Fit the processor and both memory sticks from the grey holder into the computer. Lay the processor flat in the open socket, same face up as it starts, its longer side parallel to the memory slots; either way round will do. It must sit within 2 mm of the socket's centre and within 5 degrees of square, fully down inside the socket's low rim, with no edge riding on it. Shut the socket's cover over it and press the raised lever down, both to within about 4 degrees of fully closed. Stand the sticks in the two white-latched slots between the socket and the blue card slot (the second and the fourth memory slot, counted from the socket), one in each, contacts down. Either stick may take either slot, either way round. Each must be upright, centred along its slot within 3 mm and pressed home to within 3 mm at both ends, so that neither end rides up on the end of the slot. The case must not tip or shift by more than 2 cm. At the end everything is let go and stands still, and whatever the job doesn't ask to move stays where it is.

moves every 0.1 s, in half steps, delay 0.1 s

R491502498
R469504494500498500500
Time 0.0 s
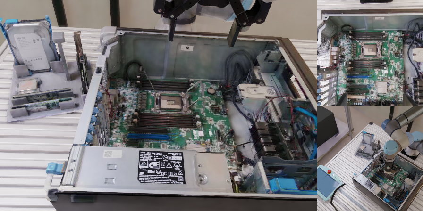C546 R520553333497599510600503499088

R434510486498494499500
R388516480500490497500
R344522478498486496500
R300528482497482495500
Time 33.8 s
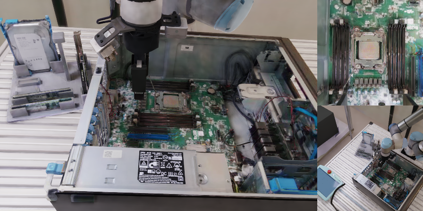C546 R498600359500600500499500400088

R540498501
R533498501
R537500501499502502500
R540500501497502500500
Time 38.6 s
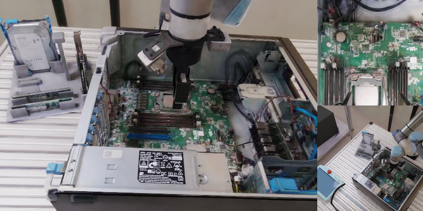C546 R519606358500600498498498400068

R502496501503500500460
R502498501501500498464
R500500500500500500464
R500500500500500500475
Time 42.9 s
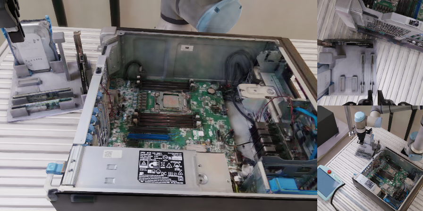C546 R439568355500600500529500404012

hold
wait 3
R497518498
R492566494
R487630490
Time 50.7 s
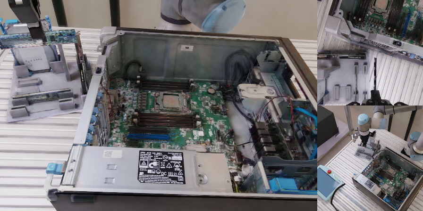C546 R451563351500600500528500404003

R504498498
hold
hold
hold
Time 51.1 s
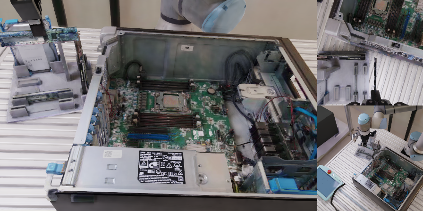C546 R451562350500600500528500404003

hold
hold
hold
hold
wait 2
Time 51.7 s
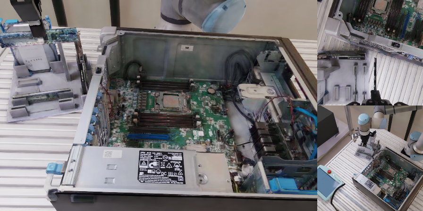C546 R451562350500600500528500404003

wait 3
R511498496
R543498488498506499497
R588496476500514497497
R643496465498522496497
R688496463499530494497
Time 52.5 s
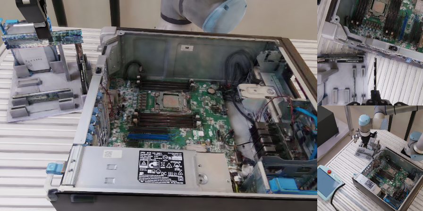C546 R456562349501600500526500403003

R720496468501536493497
R732498478501538493497
R727500491502538491497
R700500503502534494497
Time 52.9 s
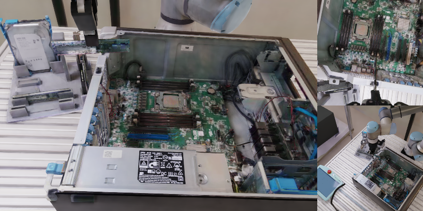C546 R480562345503600500513499401003

R655500508502526494497
R603500508501518496497
R562500506501510498497
R533500503
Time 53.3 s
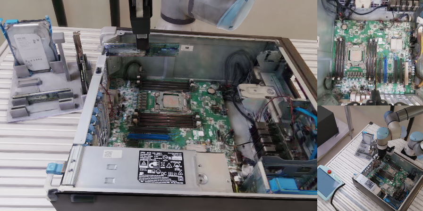C546 R499562345506600500501500400003

R517500501
R509500502
R504498501
hold
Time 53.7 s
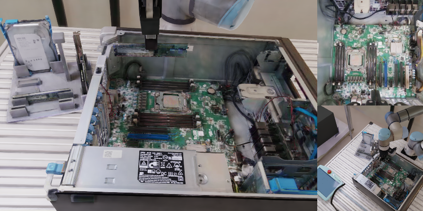C546 R502562346506600500499500400003

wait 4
R501512496
R506542487
R513586477
R524634470
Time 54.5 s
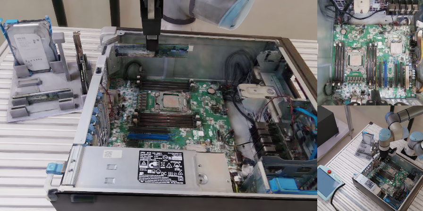C546 R503565345506600500499500400003

R539672470
R551694477
R561694487
R561676500
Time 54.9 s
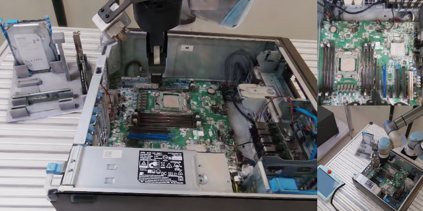C546 R506582341505600500499500400003

R552638505
R538592507
R523556506
R512530504
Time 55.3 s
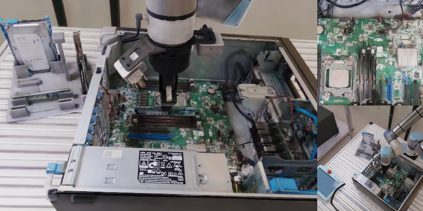C546 R512599341505600500499500400003

R506516502
R503508502
R502504501
hold
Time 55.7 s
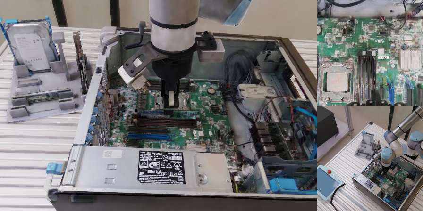C546 R514602342505600500499500400003

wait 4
R500500500
R500502500
hold
R500504500
R500508500
R500510500
R500510500
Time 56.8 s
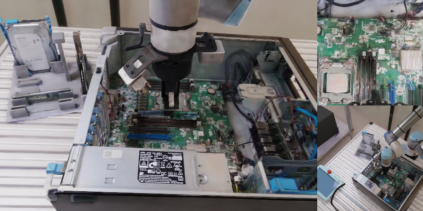C546 R514603342506600500499500400003

R500510500
R500512500
R500512500
R500514500
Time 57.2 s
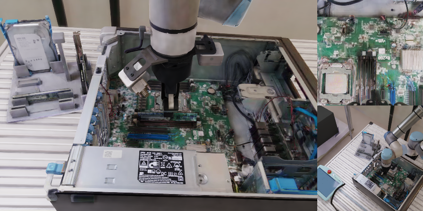C546 R514604342506600500499500400003

R500514500
R500510500
R500510500
R500508500
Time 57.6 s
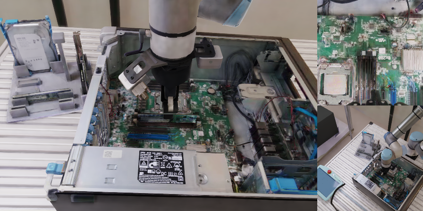C546 R514605342506600500499500400003

R500508500
R500508500
R500508500
R500508500
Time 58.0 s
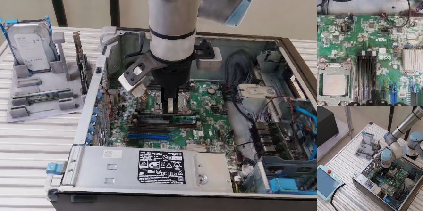C546 R514606342506600500499500400003

R500506500
R500506500
R497504500
R497502500
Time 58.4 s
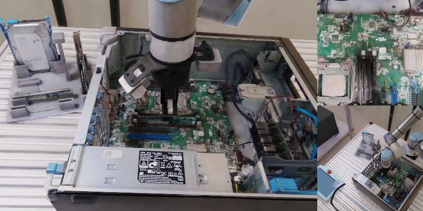C546 R514607342506600500499500400003

R497502500
R497502500500500503497
R494504501
R497504500501500506497
R497506500499500507497
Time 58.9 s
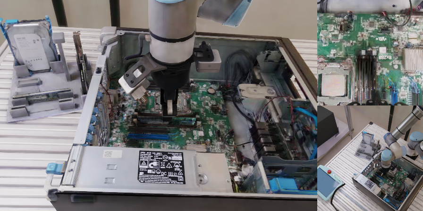C546 R513607342505600500499500400003

R499506502499500507497
R499504502501500506497
hold
hold
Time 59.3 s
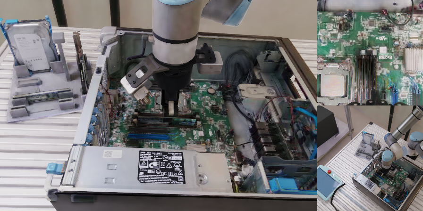C546 R514608342503600500499500400003

hold
hold
hold
R497500500500500500514
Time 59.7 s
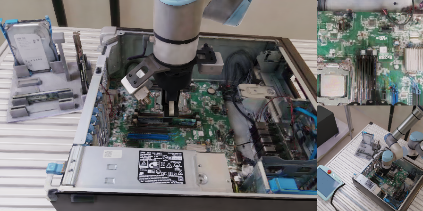C546 R514608342503600500499500400003

R497500500500500500510
R497500500500500500510
R497500500500500500510
hold
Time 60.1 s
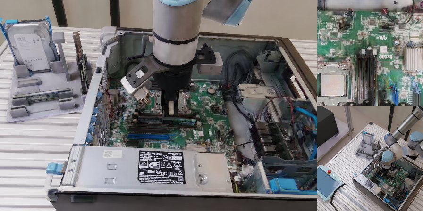C546 R513608342502600500499500400013

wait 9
R500492500
R500484500
R500476500
R500470497
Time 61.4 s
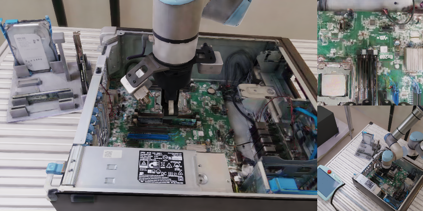C546 R513607342503600501499501400013

R500476497
R500482497
R500488497
R498494499
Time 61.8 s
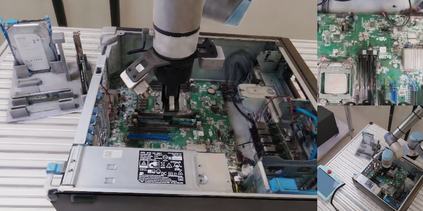C546 R513605342503600500499501400013

R498496499
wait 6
R493486499
R476446501
R455390508
